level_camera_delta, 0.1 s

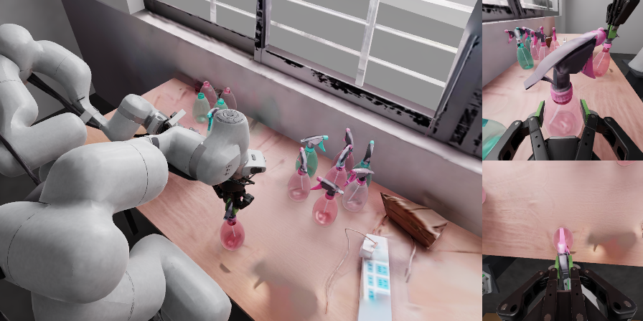R -24 859 611, 0 100 -2, 82 -1 -57, 19. L -148 940 905, 81 33 -49, -51 -3 -86, 72. Camera 1049, 0 73 68, 100 0 0

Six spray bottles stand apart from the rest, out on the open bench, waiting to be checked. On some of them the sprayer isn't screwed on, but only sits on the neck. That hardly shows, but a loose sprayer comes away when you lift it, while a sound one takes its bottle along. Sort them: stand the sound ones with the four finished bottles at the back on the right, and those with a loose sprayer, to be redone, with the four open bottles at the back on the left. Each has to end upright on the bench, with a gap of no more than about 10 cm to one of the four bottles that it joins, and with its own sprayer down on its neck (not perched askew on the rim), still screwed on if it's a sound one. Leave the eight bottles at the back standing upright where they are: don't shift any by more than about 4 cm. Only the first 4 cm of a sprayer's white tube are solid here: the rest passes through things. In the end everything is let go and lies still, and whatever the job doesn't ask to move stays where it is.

R500512502503502500487 L441495567504498500459
